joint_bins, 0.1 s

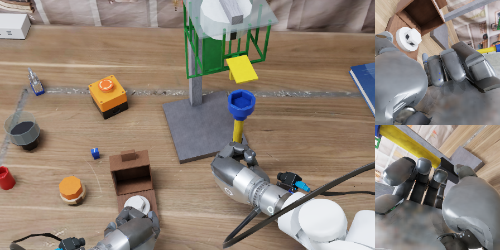R joints -20 -64 -79 -121 -134 2 14, 525 -61 110, 98 -7 -20, -8 -100 -4, 18, tips -45 -146 237, -46 -176 237, -11 -127 172, 11 -127 167, 23 -134 139. L joints 91 54 12 -134 141 -15 2, 380 155 66, 90 28 -33, 32 -94 7, 68, tips -82 126 220, -82 209 221, -32 148 127, -13 150 125, 2 166 111. Camera -5 -6 892, 60 6 -80, 7 -100 -2

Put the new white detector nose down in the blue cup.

128 128 128 128 128 128 128 0 128 128 128 128 128 128 128 128 128 128 128 128 128 128 128 126 128 131 129 133 128 128 191 128 128 128 128 128 128 128 128 128 128 128 128 128 128 128
